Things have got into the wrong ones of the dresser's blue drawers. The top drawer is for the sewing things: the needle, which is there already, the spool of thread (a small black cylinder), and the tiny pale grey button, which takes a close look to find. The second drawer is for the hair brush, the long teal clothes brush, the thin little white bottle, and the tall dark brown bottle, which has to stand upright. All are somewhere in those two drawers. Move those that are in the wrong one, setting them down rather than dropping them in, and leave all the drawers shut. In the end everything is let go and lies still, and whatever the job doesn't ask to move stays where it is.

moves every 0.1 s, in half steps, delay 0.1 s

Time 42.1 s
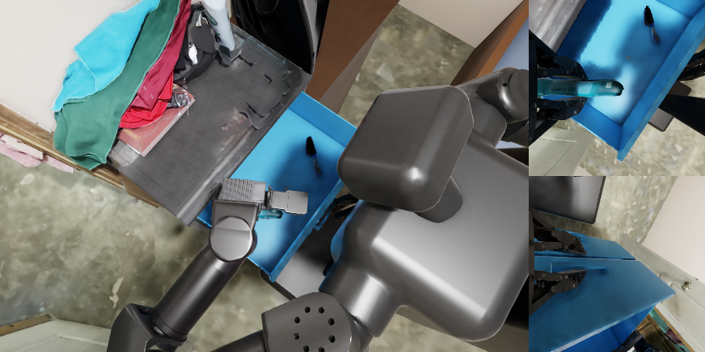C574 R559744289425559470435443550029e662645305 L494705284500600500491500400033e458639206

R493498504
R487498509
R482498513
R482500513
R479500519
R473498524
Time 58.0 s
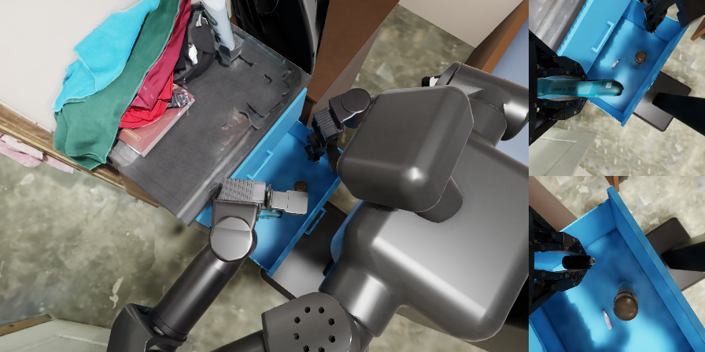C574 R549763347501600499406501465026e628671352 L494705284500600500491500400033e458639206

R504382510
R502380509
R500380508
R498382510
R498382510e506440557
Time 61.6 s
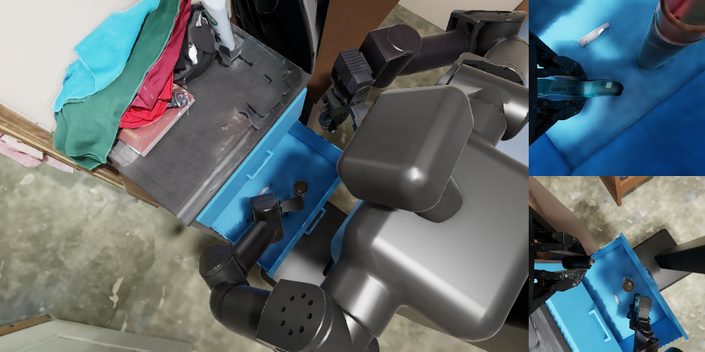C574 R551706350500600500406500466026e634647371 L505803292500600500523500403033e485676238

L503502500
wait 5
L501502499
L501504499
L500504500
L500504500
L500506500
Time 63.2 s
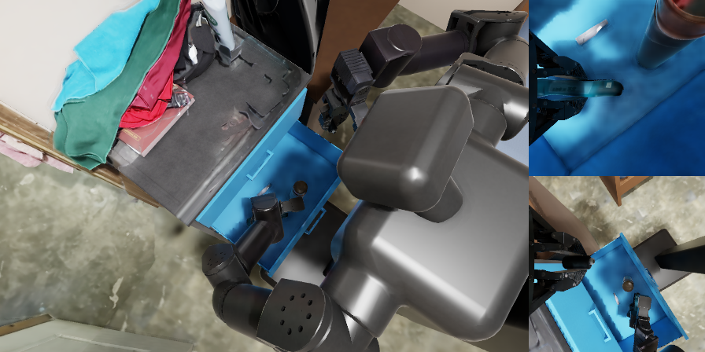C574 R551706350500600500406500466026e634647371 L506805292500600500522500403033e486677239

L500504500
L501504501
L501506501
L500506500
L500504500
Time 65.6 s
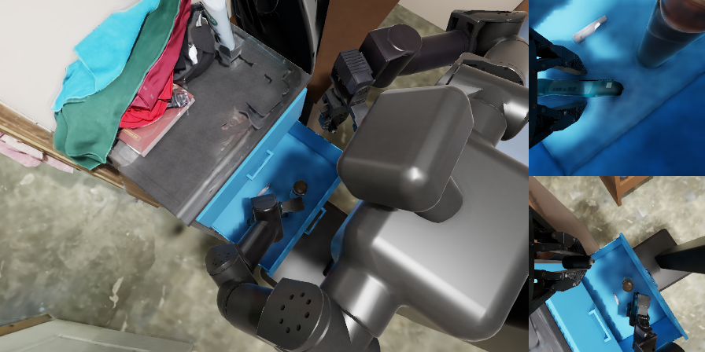C574 R551706350500600500406500466026e634647371 L506808292500600500522500403055e488678239

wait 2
L500464500
L500428500
L506408519513496496500
L514404530521492494500
L522410539527488491500
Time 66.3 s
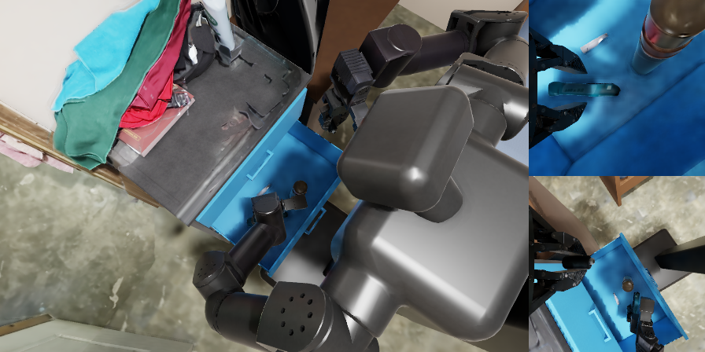C574 R551706350500600500406500466026e634647371 L508794294502600505525504403056e482674232

L528418548533486489500
L532424544533484489500
L535426538532484487500
L539426540532484487500
L535426538532484487500
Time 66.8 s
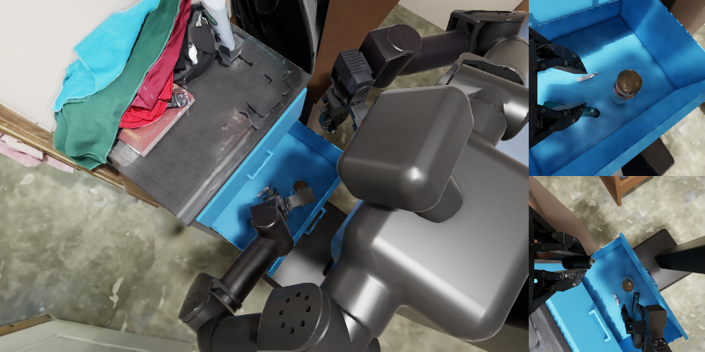C574 R551706350500600500406500466026e634647371 L515772307508593535538529412056e478671219

L535434533529486487500
L531442528525488488500
L519470512513494493500
L508492500
hold
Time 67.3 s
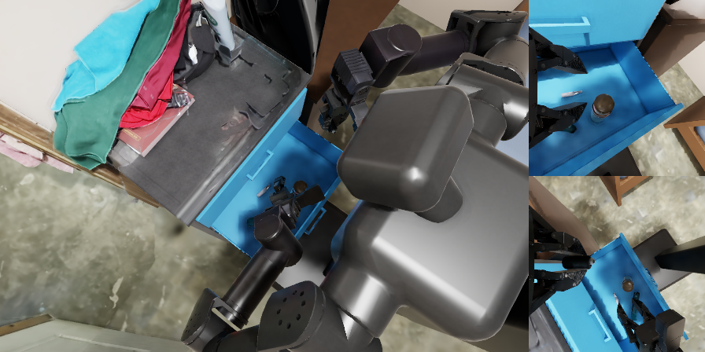C574 R551706350500600500406500466026e634647371 L522759315512584554549542424056e481672211

hold
hold
L495488510504496499500e503502494
L479458533516486494500e511502476
L455424552530476491500e519500456
L433406551536472492500e524496443
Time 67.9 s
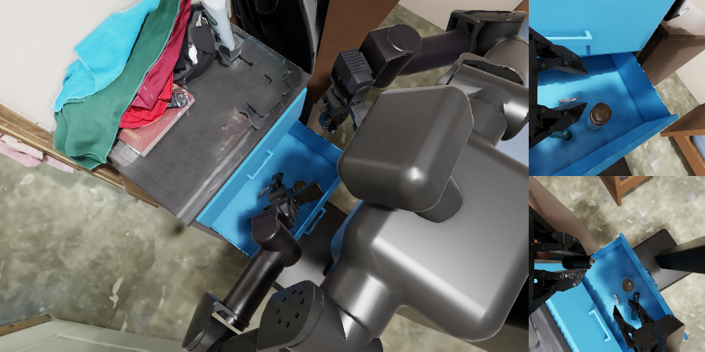C574 R551706350500600500406500466026e634647371 L519752320510578562555548431056e482672208

L431414534530474494500e521494446
L446444515520480498500e514494462
L480478502507492499500e508496482
L499498496
hold
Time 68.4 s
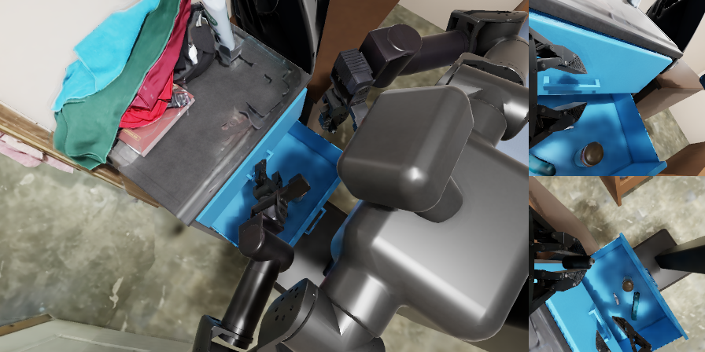C574 R551706350500600500406500466026e634647371 L507737327501565576565557451056e486671199

hold
hold
L494506503500500500474
L491512505500500500474
L488514508500500500481
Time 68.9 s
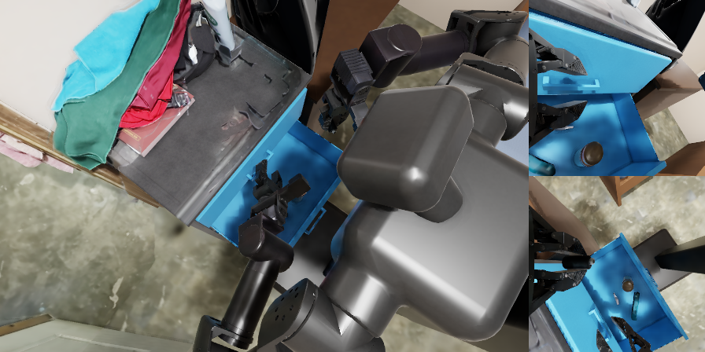C574 R551706350500600500406500466026e634647371 L507738327501565576565557450043e486671199

L490510509500500500493
L490508509
L493508507
L494506505
L494508505
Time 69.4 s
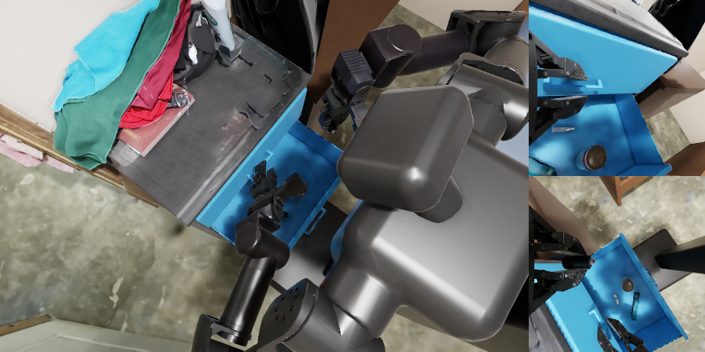C574 R551706350500600500406500466026e634647371 L504740328501565576565557450030e485671200

L497508506
L497508506
L497506506
L497506506
L498506504
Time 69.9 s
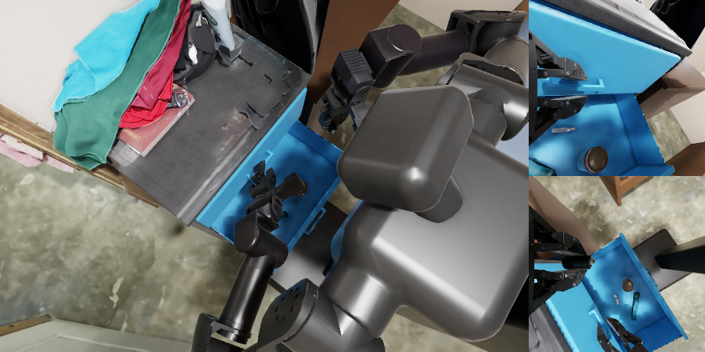C574 R551706350500600500406500466026e634647371 L504742329501565576565557450030e485672201

L497506503
L497506503
L497504503
L498504504
L498504504
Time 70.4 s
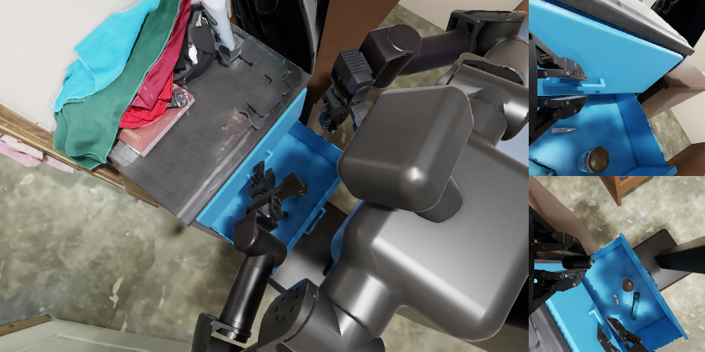C574 R551706350500600500406500466026e634647371 L503743329501565576565557450030e485672201

L498504504
L498504504
L497506506
L497506506
L497504503
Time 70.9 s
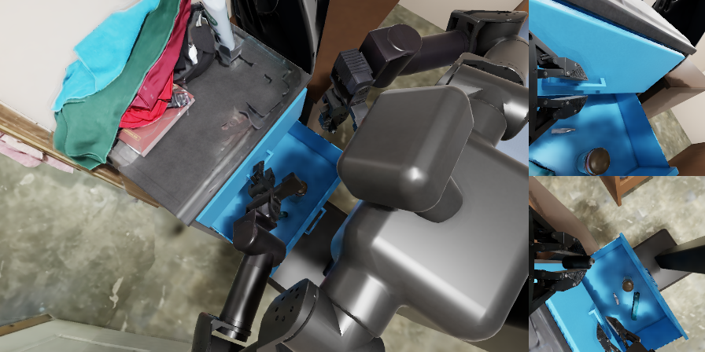C574 R551706350500600500406500466026e634647371 L503744329501565576565557450030e486672202

hold
hold
hold
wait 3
L506500497500500500477
L512500492500500500477
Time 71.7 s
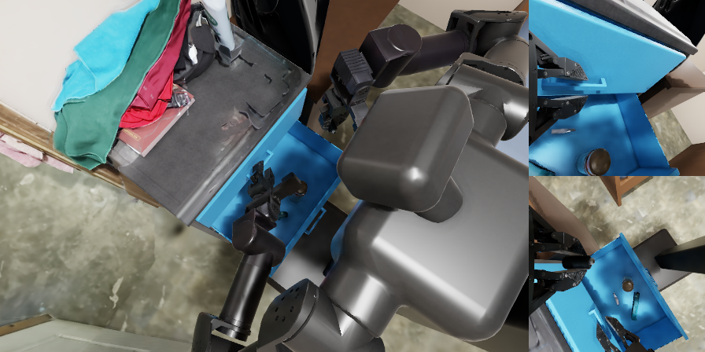C574 R551706350500600500406500466026e634647371 L502745329501565576565557450027e486672202

L522500485500500500484
L532502479499502499493
L535502476500502497493
L531502480500502497493
L531502480
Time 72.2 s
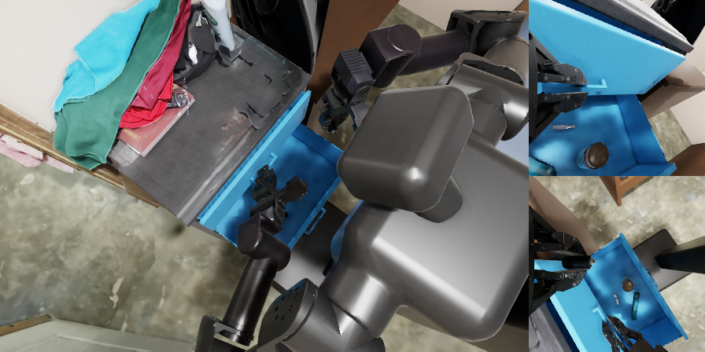C574 R551706350500600500406500466026e634647371 L506745327500564577565558451015e487672200

L532502479
L535502476
L535502476
L535502476
L535502476
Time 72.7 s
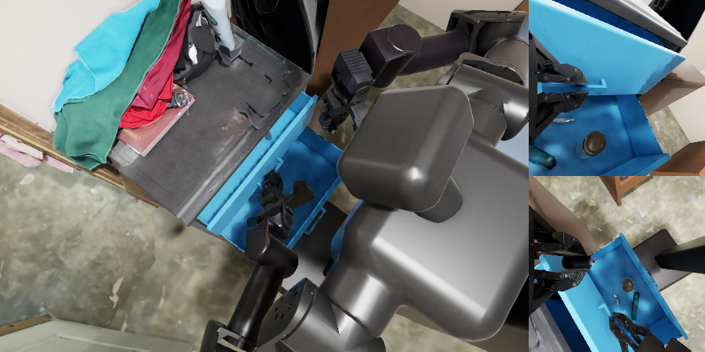C574 R551706350500600500406500466026e634647371 L511745323501564577565558451015e489672197

L536502475
L532502479
L531502480
L532502479
L535502476
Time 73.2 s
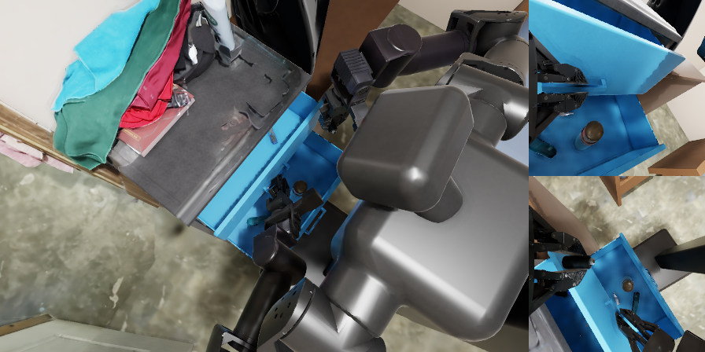C574 R551706350500600500406500466026e634647371 L517745318500564577565558451015e490672194

L536502475
L536502475
L536502475
L535502476
L534502477
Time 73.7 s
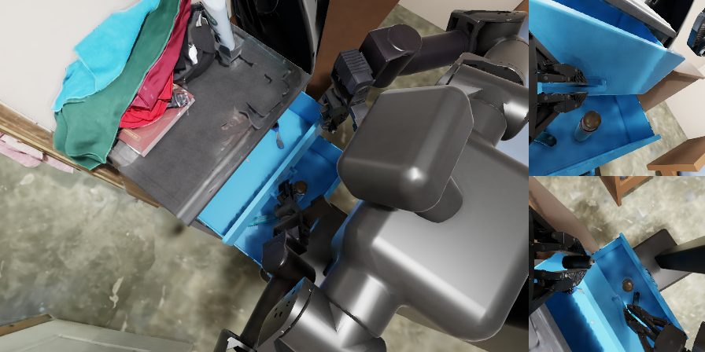C574 R551706350500600500406500466026e634647371 L523745314500564577565558451015e492671191

L534502477
L535502476
L536502475
L536502475
L536502475
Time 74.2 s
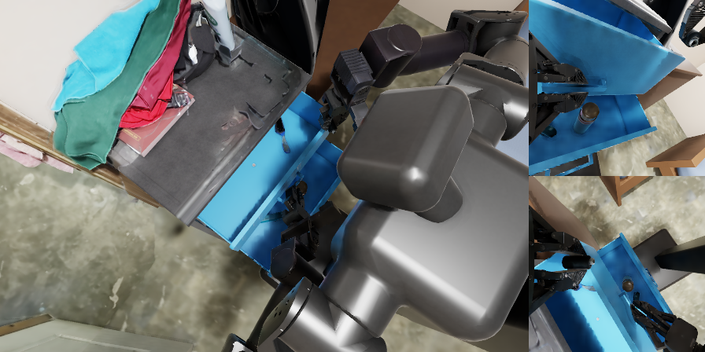C574 R551706350500600500406500466026e634647371 L528745310500564577565558451015e495671189

L536502475
L536502475
L534502477
L534502477
L535502476
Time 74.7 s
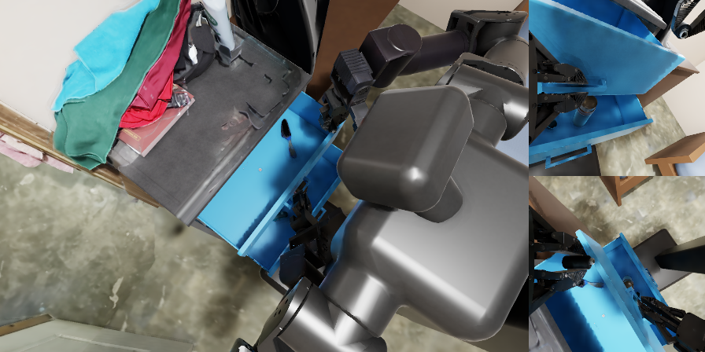C574 R551706350500600500406500466026e634647371 L534745305500564577565558451015e497671187

L538502473
L538502473
L536502475
L535502476
L534502477
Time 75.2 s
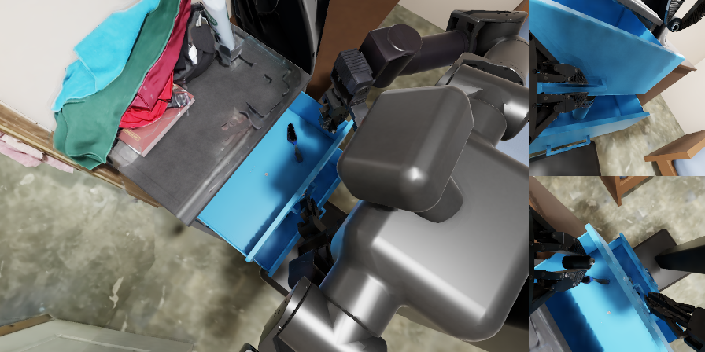C574 R551706350500600500406500466026e634647371 L539745301500564577565558451015e499671185

L532502479
L529502481
L528502483
L526502481
L526502481
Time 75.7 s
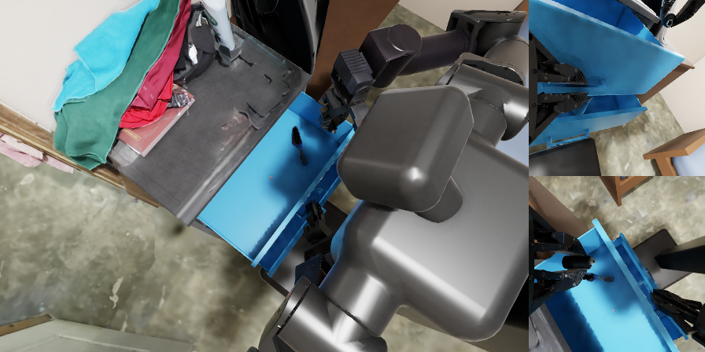C574 R551706350500600500406500466026e634647371 L543745298500564577565558451015e501670184

L526502484
L523502487
L522502485
L520502487
L520502487
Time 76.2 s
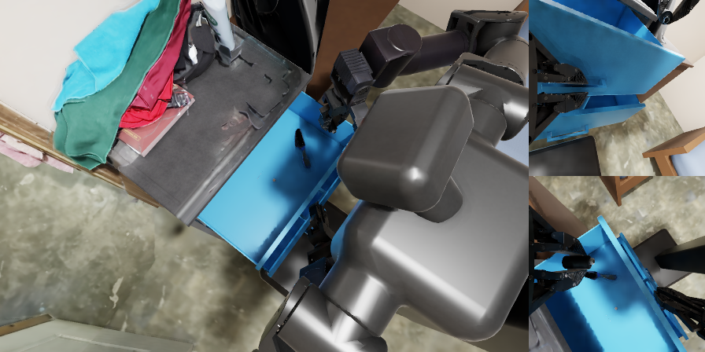C574 R551706350500600500406500466026e634647371 L546745296500564577565558451015e502670183

L519502488
L519502488
L517502489
L517502489
L516502491
